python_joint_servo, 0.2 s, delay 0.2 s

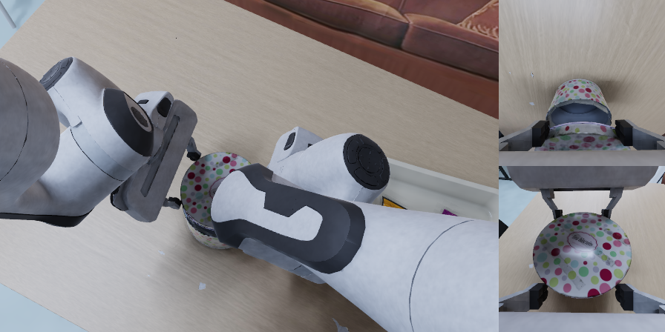R joints -18 26 50 -136 20 164 -46, 443 91 118, -3 46 -89, 99 14 4, 78. L joints 2 6 4 -148 -58 142 5, 424 222 115, 10 -51 -86, 99 14 4, 78. Camera 173 -25 873, 38 19 -90, 44 -90 0
right.servo_j([-0.319, 0.462, 0.867, -2.380, 0.343, 2.867, -0.797])
right.gripper.move(0.078)
left.servo_j([0.042, 0.113, 0.066, -2.590, -1.015, 2.485, 0.085])
left.gripper.move(0.078)

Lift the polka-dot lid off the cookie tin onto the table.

right.servo_j([-0.317, 0.422, 0.899, -2.378, 0.365, 2.799, -0.760])
right.gripper.move(0.077)
left.servo_j([0.028, 0.058, 0.059, -2.612, -0.957, 2.425, -0.007])
left.gripper.move(0.076)
